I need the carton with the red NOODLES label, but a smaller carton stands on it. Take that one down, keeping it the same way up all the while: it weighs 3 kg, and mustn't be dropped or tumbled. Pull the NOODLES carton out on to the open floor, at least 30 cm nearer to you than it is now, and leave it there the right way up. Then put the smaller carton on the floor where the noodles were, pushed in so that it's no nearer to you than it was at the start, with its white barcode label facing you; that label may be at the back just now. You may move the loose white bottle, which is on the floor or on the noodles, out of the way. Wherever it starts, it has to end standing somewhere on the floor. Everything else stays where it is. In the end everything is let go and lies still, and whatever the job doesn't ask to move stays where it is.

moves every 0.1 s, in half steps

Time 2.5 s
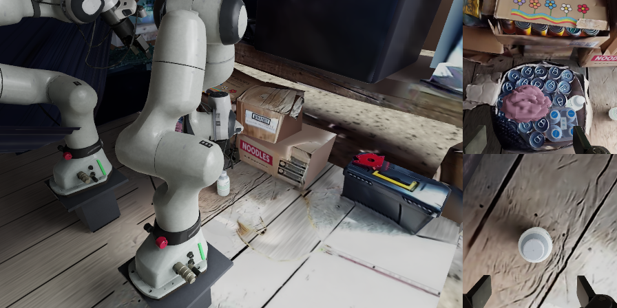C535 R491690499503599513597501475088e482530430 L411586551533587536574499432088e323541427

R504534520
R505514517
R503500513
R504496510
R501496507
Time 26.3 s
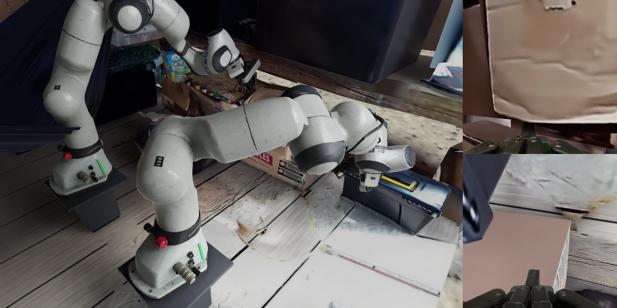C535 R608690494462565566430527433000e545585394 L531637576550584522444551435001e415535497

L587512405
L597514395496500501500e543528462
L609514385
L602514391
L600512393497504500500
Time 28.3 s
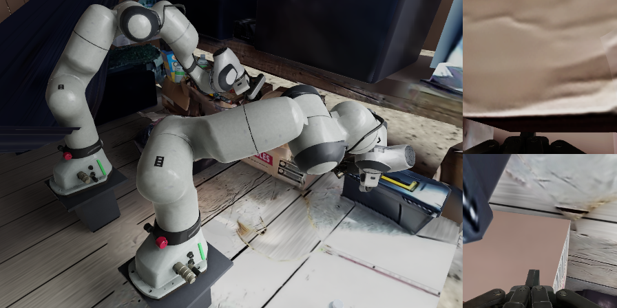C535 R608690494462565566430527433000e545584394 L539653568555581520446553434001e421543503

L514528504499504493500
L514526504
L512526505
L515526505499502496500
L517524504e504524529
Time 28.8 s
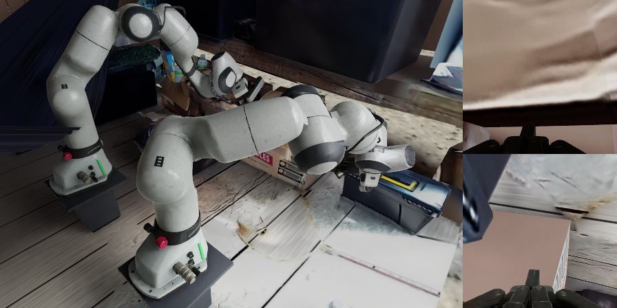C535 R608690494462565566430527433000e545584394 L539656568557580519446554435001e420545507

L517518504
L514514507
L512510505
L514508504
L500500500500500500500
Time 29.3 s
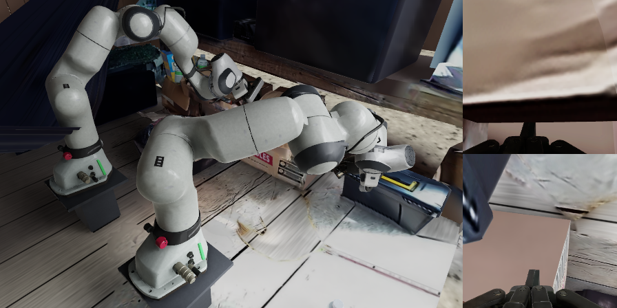C535 R608690494462565566430526433000e545584394 L539657569558579518447553434001e420546510

hold
hold
hold
hold
hold
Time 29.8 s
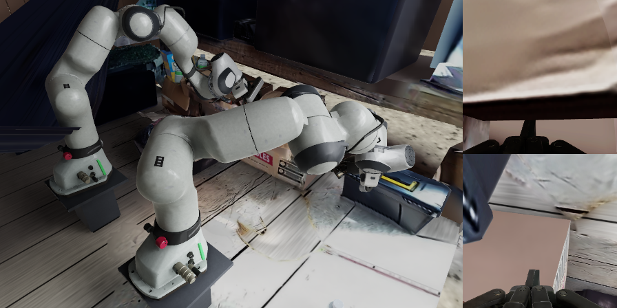C535 R608690494462565566430526433000e545584394 L539657569558579518447554434001e420546510

L499504496
L497504497
L496504498
L497504500
hold
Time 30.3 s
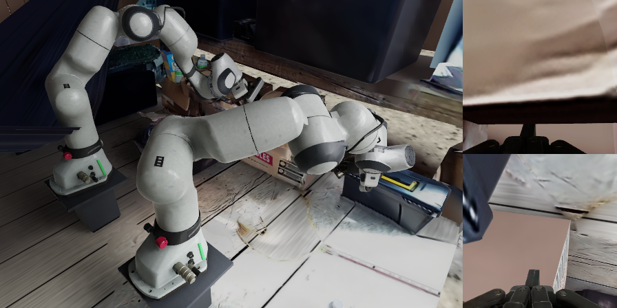C535 R608690494462565566430526433000e545584394 L539657569558579518447553434001e420546510

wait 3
L505498503
L510498505
L518498505500498497500
L525498507
L534498499
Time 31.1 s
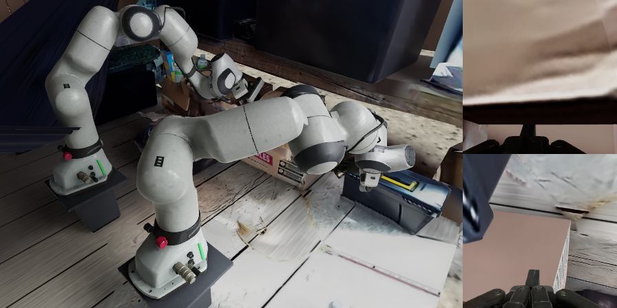C535 R608690494462565566430526433000e545584394 L539657569558579518448553433001e420546510

L542500493499500496500
L544500480
L543500473497504497500
L542500463
L548498449
L554496434497502497500
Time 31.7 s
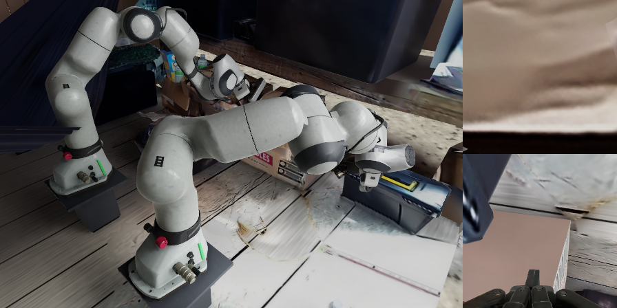C535 R608690494462565566430526433000e545584394 L541657568559579518449554433001e421547509

L562494419495500497500
L568492402495500497500
L573490387493500495500
L579490372493500495500
L580492365493500495500
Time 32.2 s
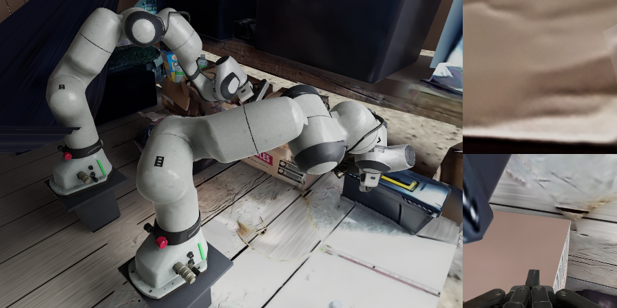C535 R608690494462565566430526433000e545584394 L544658563558579521452554430001e424548503

L580492365495498494500
L579490366495496494500e538514407
L580488367495496497500e537512409
L579488372496502496500
L577492373495504494500
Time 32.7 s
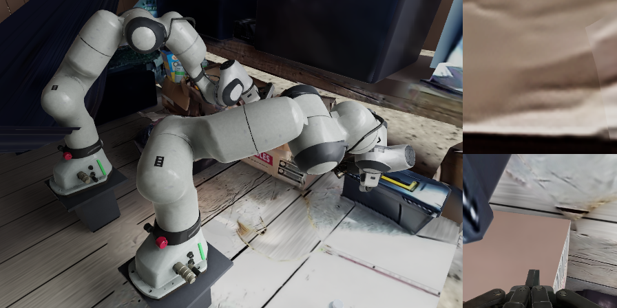C535 R608690494462565566430526433000e545584394 L548658554557579525457554428001e428549494

L571492387495500494500
L573492390496498496500e530524420
L578488383496496496500
L575492391
L569492406496502496500
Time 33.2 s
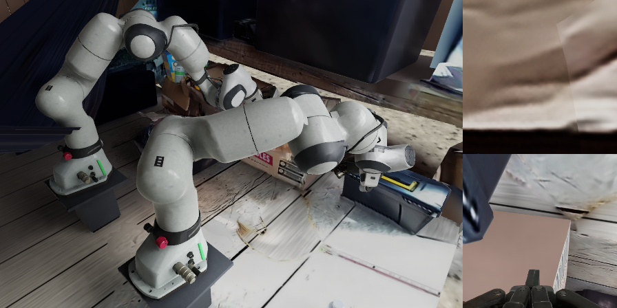C535 R608690494462565566430526433000e545584394 L551659546556578528460554426001e431550486

L550496442
L534498470497502497500e512516481
L518502481495500497500e506508495
L499512490493498498500
L482528473482498495500
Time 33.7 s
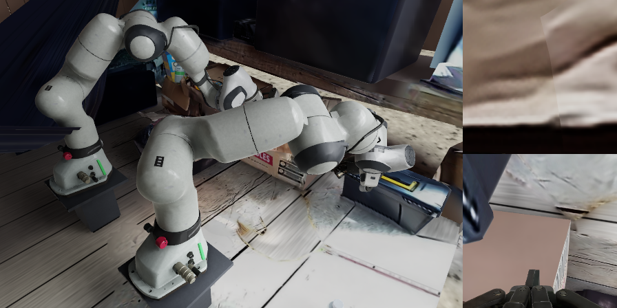C535 R608690494462565566430526433000e545584394 L551660544556579527461553424001e431550485

L464542460474500491500
L465530467478500493500
L459528459472500493500
L455526452469500492500
L457524445469500492500
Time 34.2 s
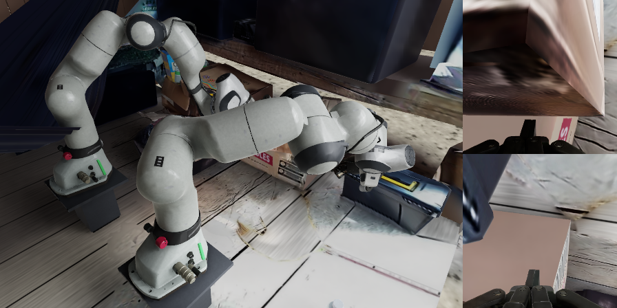C535 R608690494462565566430526433000e545584394 L546669537559579514464542416001e428550500

L458534452466500492500
L465542464469500492500
L473548473471500494500
L484546482479500494500
L492544488482502495500
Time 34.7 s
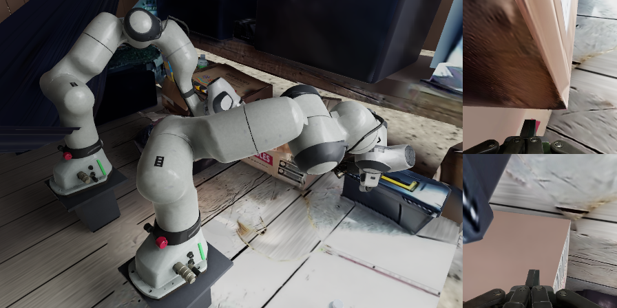C535 R608690494462565566430526433000e545584394 L540675530564577498468524409001e419554520

L498540489485502495500
L501534489485504495500
L502534493488504495500
L503530497488502495500
L506524498492502497500
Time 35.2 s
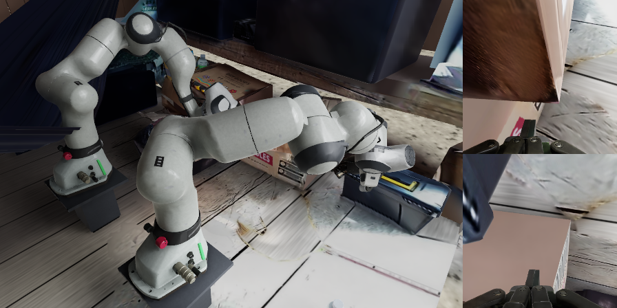C535 R608690494462565566430526433000e545584394 L538680529565575492468517407001e416560528

L509522498490504495500
L510522496490504495500
L510518496492504497500
L507518496495504497500
L507514496496504498500
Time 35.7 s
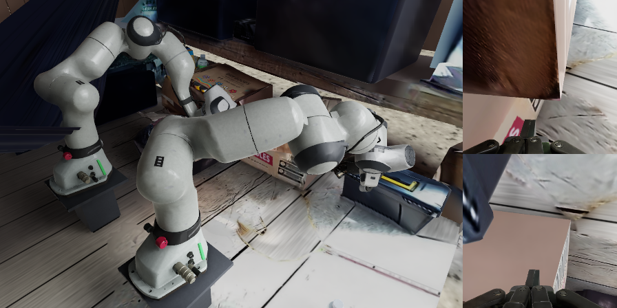C535 R608690494462565566430526433000e545584394 L538682529567573488470513406001e414565532

L507510493
L507508493
L500500500500500500500
L500500500
hold
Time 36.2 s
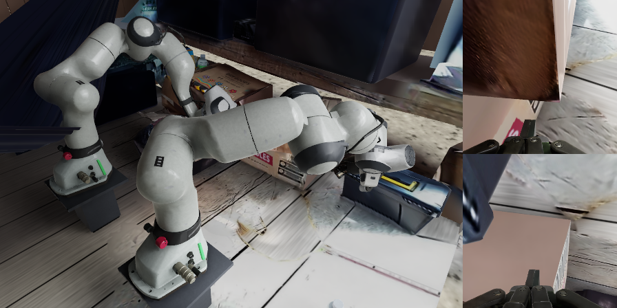C535 R608690494462565566430526433000e545584394 L539682529567573488469513406001e414566533

hold
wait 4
R498500507 L500504503
R495498515 L510506502
R492498536 L522514507500502500500
R488498556 L535522509500504500500
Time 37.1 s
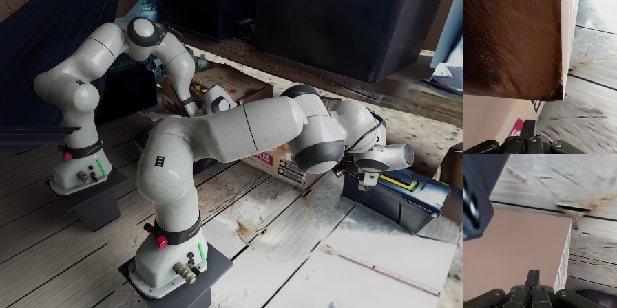C535 R607690496461565565431526433000e545585396 L540683530567573488469513406001e414566533

R487498576499502499500 L549534513499506501500
R486500587 L556542518499508501500
R484500584 L562538512501506501500
R483500574 L563532508501506501500
R478494554 L563516495
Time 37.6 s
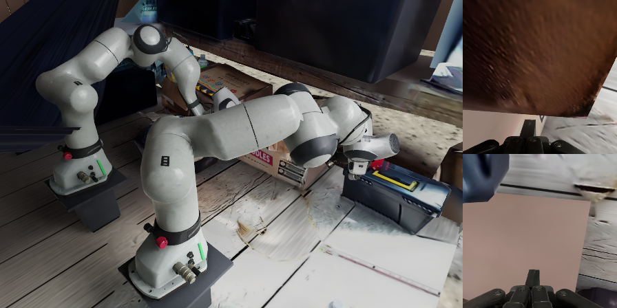C535 R603689511461566565431526432000e543587404 L548687532567573485466511407001e419572531

R475488538501502499500 L562502485501504499500
R468478531503500503500 L559486480
R452468537505498506500 L557478477497500497500
R439458546507496507500 L564464470
R427450554508496509500 L574450463496500493500
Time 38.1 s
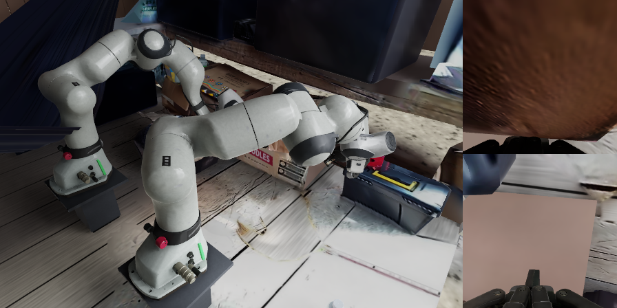C535 R603689513463566565431527433000e543587405 L552688531566573485465513407001e423574527

R417442557508494512500 L582440457495500491500e531500462
R409436560508494512500 L589432450496502490500
R398434553509492513500 L583430446496504490500
R389434547508492515500 L576428438496504490500
R378434534507492517500 L562428432494508490500
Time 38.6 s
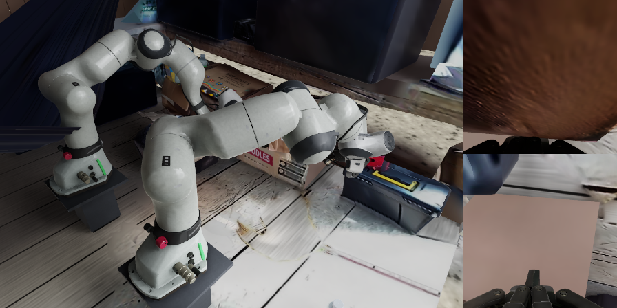C535 R603690513466567566430528434000e543585405 L552688531566573485465512407001e423574527

R380434534506490519500 L558428433494508490500
R371436521506488522500 L547426426494510490500
R375436522506486522500 L543426428495510491500
R370436511503488521500 L531428417493512493500
R371436499500490521500 L527424401491516492500e492466494
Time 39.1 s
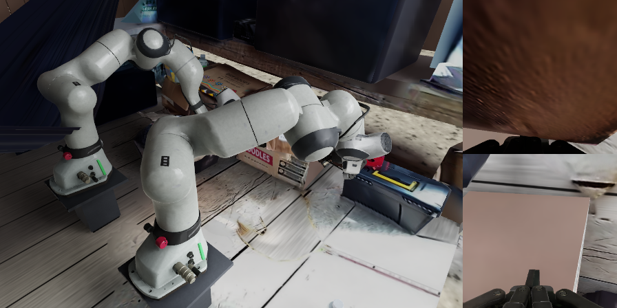C535 R599690511465567565429526435000e543581403 L550688532566573484465511407001e421573529

R365436486497490521500 L519426389489518494500
R370436492499490520500 L518430393492518494500
R365438486497490521500 L511432392492520497500
R359440483497490521500 L505434391492522497500
R370442492497488518500 L509434399493520498500
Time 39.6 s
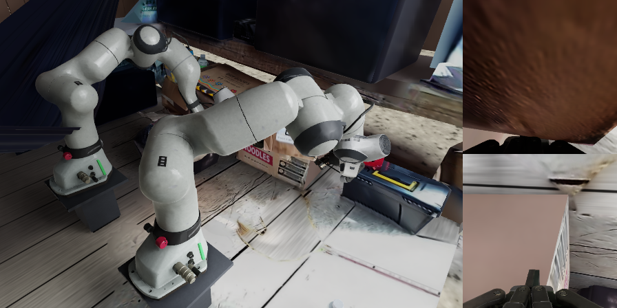C535 R594689504463567564426521436000e542575399 L547687528566572479461509408000e418572532

R366442488496488520500 L502436397493522498500
R359442483495490518500 L498438392492522499500
R370444492497490518500 L506438398493520498500
R364444485495490518500 L501440395492522499500
R363444477493490519500 L494440393490524498500
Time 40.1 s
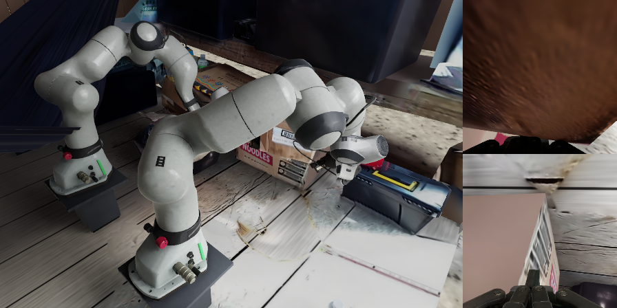C535 R589689499461568562426517435000e542569396 L543687524564573475458506410000e416570533

R356446473493492519500 L490440389489526499500
R366446482495492518500 L498442395492524499500
R365446480495492518500 L492444398492524499500
R364448479493492519500 L489444397493524501500
R371450484493490519514 L492446400492524499514
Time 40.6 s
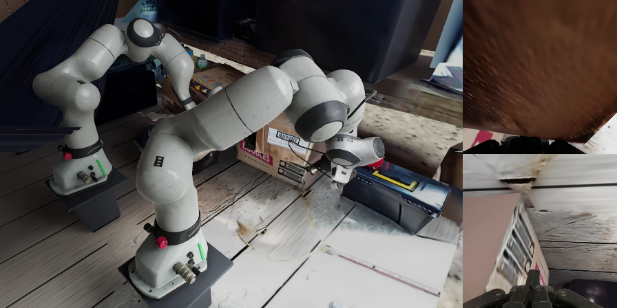C535 R581689492459570559424510436001e540563393 L537686519561573469452503412001e412568535

R375452488492490521511 L499450402490524501511e490470495
R387454502493488519526 L508454413490522501526
R393458515492488521515 L518458420491520502515
R403458527492486521533 L527460428490516504533
R407462531492484521520 L537464427490516504520
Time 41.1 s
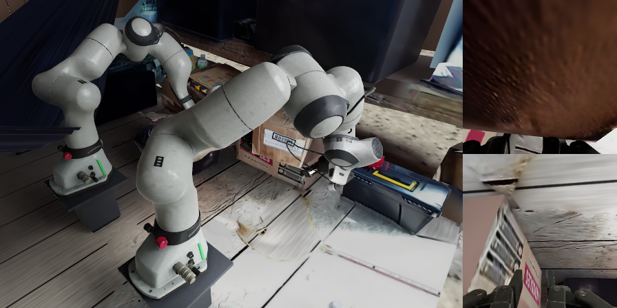C535 R577689489456570557424505435035e539561393 L535686518559572464447501415035e410567537

R414462539492484521534 L544466432490514504534
R417464545492484521522 L547470432488514505521
R419466548492484521533 L551472436490512504533
R422468551493484522522 L551476436490510504521
R425464551497488518524 L552474438494508500524
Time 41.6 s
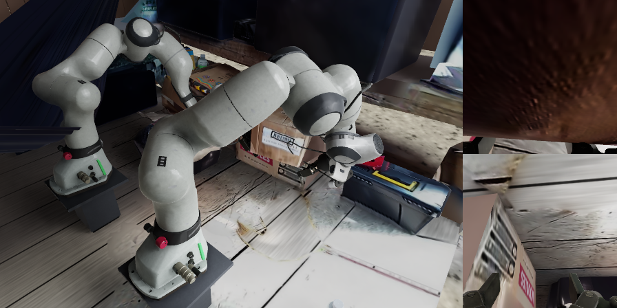C535 R577689490453571552426500433077e539562397 L536686519556572459443498418076e411567537

R427458551502488514513e492488512 L552470438497508497513
R423446552509490510509 L551458446505508490509
R429436550514494504500 L551446452509508486500
R430424551521496497500 L553436451515508481500
R432416550527500495500 L553428451520508474500
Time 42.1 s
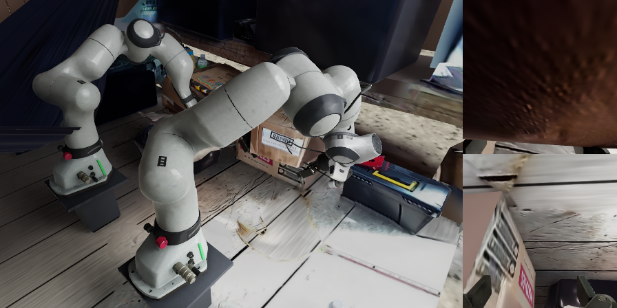C535 R577690491453571553428503431088e539562397 L537687519556573461442501418088e411568536

R432408547527502495500 L553420445521510473500
R431406543526502496500 L553412437520512471500e496490498
R431406540520498496500 L557408431517512471500e497490497
R431408537519494497500 L561400424516514473500e499488496
R434414534513494499500 L563398420513512475500
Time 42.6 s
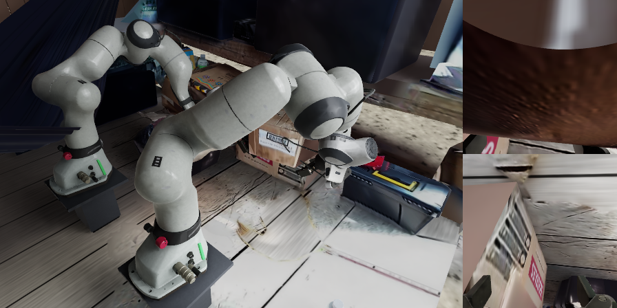C535 R577687493461568562425516436088e539560391 L536688523561573468443512419088e410570538

R431418537513492502500 L562402416508514479500e504482489
R430420538510490502500 L566398412507512481500e507480486
R425424539510490505500 L562404413504514483500
R421426543510488505500 L553414415501514486500
R418428549510488505500 L550418418501514486500
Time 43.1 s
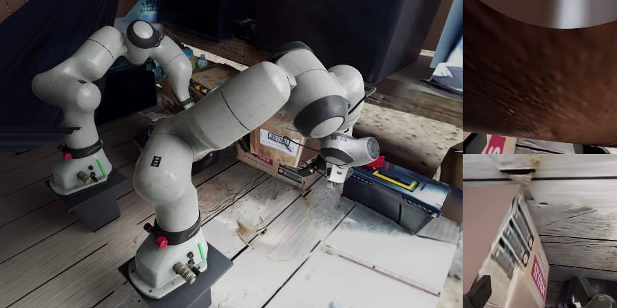C535 R578686492463568563424517437088e538559390 L538686522563572471444516419088e410570538

R418428549510488505500 L549420419501514486500
R418428549510488505500 L549420419501516486500
R418428549510488505500 L549418419501516486500
R419428548510488505500 L550418418501516486500
R419428548510488505500 L550416418501516486500
R419428548510488505500 L550416418501516486500
R421428549510488505500 L550416418501516486500
R421428546510488505500 L549416417501516486500
R419428545510488505500 L548416415501516486500
R417428539510488505500 L544416411501516486500
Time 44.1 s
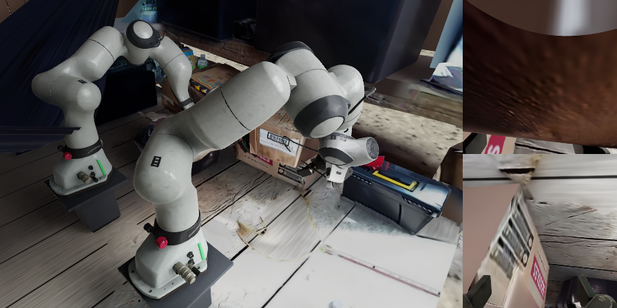C535 R578686492462568563424517437088e538558390 L537686522563572471444516418088e410570538

R413426534510488505500 L543416406501516486500
R408426523510488505500 L538414395501516486500
R404426513511488504500 L532414386502516487500
R408426517511488504500 L534414390502516487500
R402428501511488504500 L527416377502518487500
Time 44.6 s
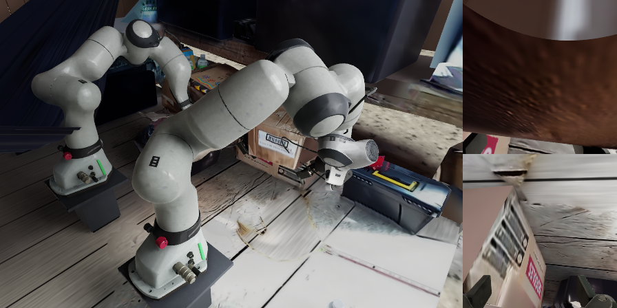C535 R576686488463568563424516437088e538556388 L536686518564571471444516418088e410570538

R407428513510488505500 L531414387502518487500
R401430500510488505500 L523414375502518487500
R406430511510488505500 L527414388502518487500
R400432495511488504500 L519414374502518487500
R405432507510488502500 L523412384501518486500
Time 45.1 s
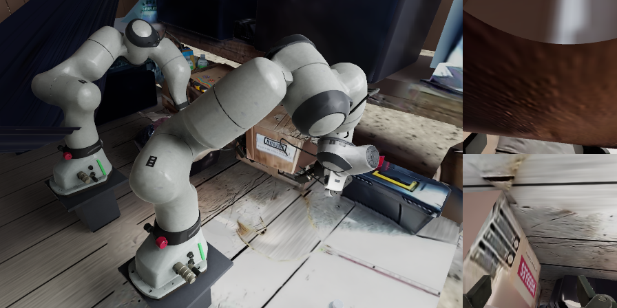C535 R573686481463568563423516438088e536554384 L534687512563571470444516419088e410570538

R397434489510488502500 L515412369501518486500
R403434503508488503500 L520412384501518486500
R407434513508488503500 L524414391501516486500
R405440498508488503500 L523418378501518486500
R402444483508488503500 L520420362501518486500
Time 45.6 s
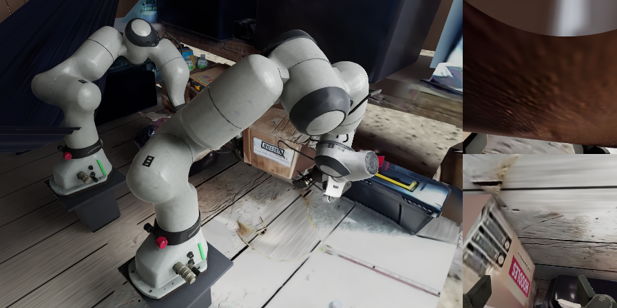C535 R569686473463567564423516438088e535551379 L530687504563571469443516420088e410569538

R406444490508488503500 L522420371501518486500
R412442503508488503500 L530420383501518486500
R423456501508490503500 L544436381501518486500
R431472494508492503500 L556452376499518487500
R445492490508494503500 L570476371499520487500
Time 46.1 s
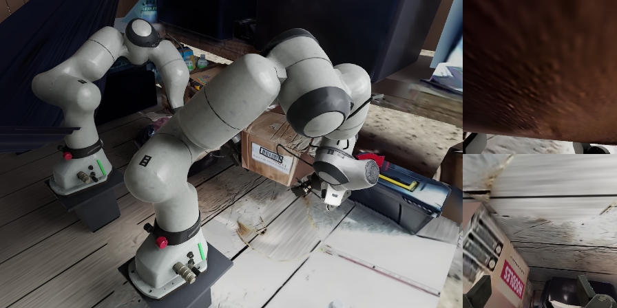C535 R567688464464568564422516439088e534550375 L528688496562572467440516421088e412570537

R460510488508494503500e500502494 L584494369499520487500
R458498507510494505500e501500499 L583484386499518487500
R460492525511492506500 L585476400500516484500
R467498535512492505500 L591478409500516484500
R475506535514494507500 L599484410500518484500
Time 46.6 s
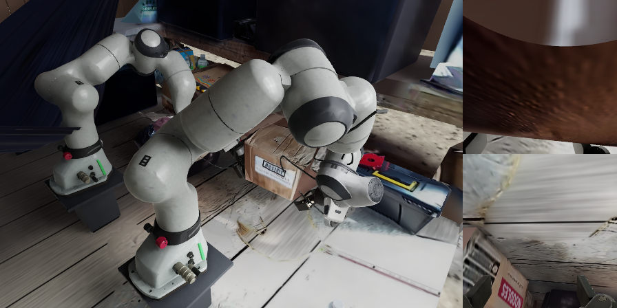C535 R570697455466569564420515442088e536554373 L532698488560572465438514423088e419579533

R477508537512492508500 L598484408500520484500
R481518530512494508500 L602496401498520486500
R486522526512492508500 L604502397498522486500
R482514532511492506500 L598496400498522486500
R484516530512490508500 L600500398498522486500
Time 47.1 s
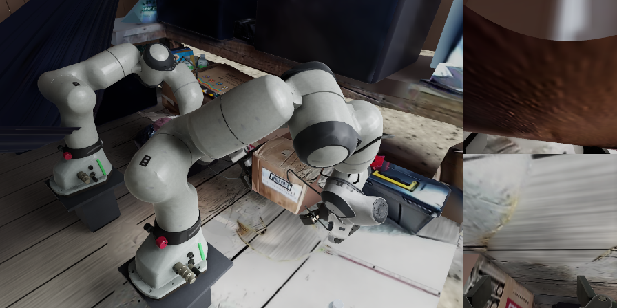C535 R576708449469569566417514446088e540563371 L539709484558572462436512424088e425588528

R487520530511490509500 L600502396498522489500
R476500542512488508500 L589482405499520487500
R473498545511488509500 L585480406498518489500
R469494549511486512500 L581476407496518490500
R466490552509486513500 L576474411495518491500
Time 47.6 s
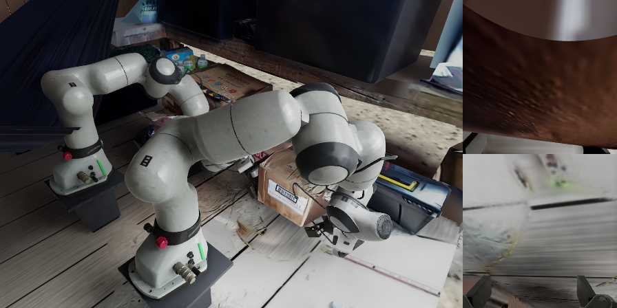C535 R582721444470570565415512448088e544574371 L546721479556573460434510426088e430600521

R463490554509486516500 L573472411493518493500
R458484558509486513500 L568466413493518493500
R452478561509484513500 L563460415495516491500
R448470562511484512500 L559452416495516491500
R447464563512484513500 L557446417496516490500
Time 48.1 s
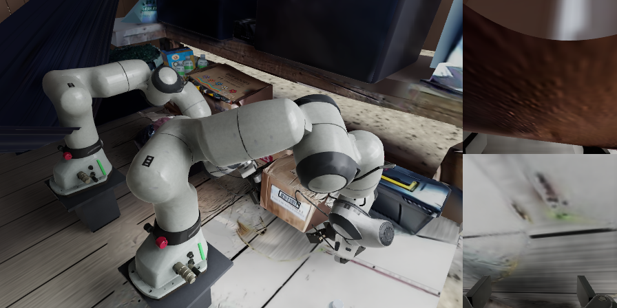C535 R584728442469570564415509449088e545580373 L548728478554572457433506426088e432606517

R444460563512484513500 L555442417496516490500
R442460564512484513500e499486520 L555440417498516491500
R442460564512484513500 L553440418498516491500
R442460564511484512500 L553440418498516491500
R445458562511486512500 L553438424498516491500
